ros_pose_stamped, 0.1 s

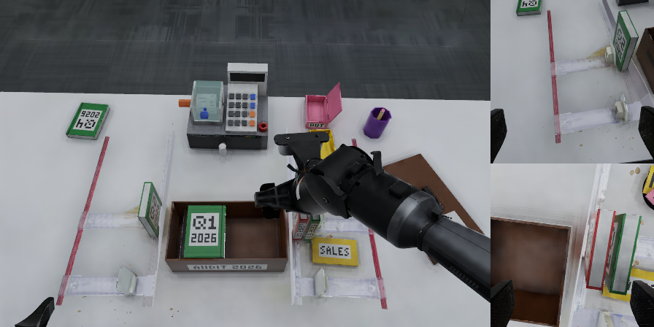R 269 -128 155, 21 9 -97, 13 -99 -7, 85. L 101 275 215, 78 -4 -62, -12 -99 -8, 100. Camera 13 -38 692, 54 0 -84, 0 -100 0
right_pose: {position: {x: 0.2691, y: -0.1278, z: 0.1550}, orientation: {x: -0.992, y: -0.061, z: -0.106, w: 0.039}}
right_gripper: {position: 0.0854}
left_pose: {position: {x: 0.1010, y: 0.2751, z: 0.2148}, orientation: {x: -0.899, y: 0.069, z: -0.433, w: 0.011}}
left_gripper: {position: 0.0996}

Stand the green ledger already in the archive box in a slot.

right_pose: {position: {x: 0.2620, y: -0.0934, z: 0.1540}, orientation: {x: -0.993, y: -0.047, z: -0.100, w: 0.036}}
right_gripper: {position: 0.0863}
left_pose: {position: {x: 0.1010, y: 0.2751, z: 0.2149}, orientation: {x: -0.899, y: 0.069, z: -0.433, w: 0.011}}
